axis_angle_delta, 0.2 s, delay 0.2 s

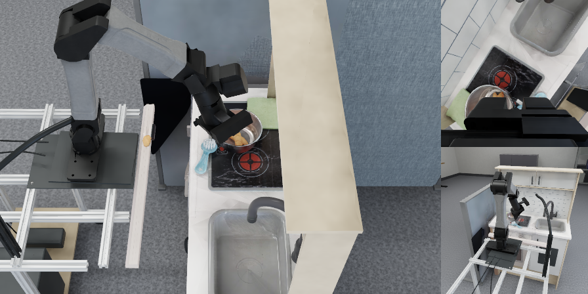R 328 2 121, 32 -25 -92, -82 -56 -14, 4. Camera 323 -844 1266, 1 58 -81, 100 0 1

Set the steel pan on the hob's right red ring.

position: 2.2 -5.0 -1.0; rotation: -0.03 -0.13 -0.99 19.9; gripper: 0.0
